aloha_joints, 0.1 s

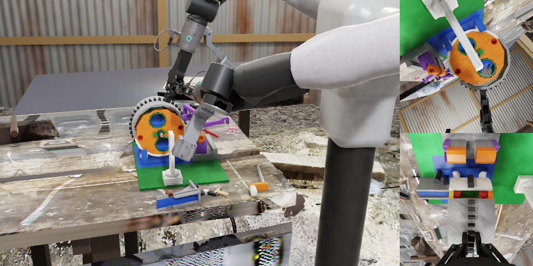R joints 120 21 -121 -91 -9 -28 56, 501 -44 183, 39 4 -92, -14 99 -2, 11. L joints -101 59 119 -96 121 25 37, 436 65 217, 14 -94 -31, 90 0 44, 57. Camera 489 1137 531, -6 -93 -36, -100 6 0
[-1.770, 1.038, 2.085, -1.678, 2.119, 0.444, 0.642, 0.81, 2.091, 0.364, -2.120, -1.584, -0.149, -0.493, 0.979, 0.15]

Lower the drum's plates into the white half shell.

[-1.770, 1.038, 2.085, -1.678, 2.119, 0.444, 0.642, 0.80, 2.094, 0.387, -2.126, -1.648, -0.188, -0.428, 0.968, 0.00]
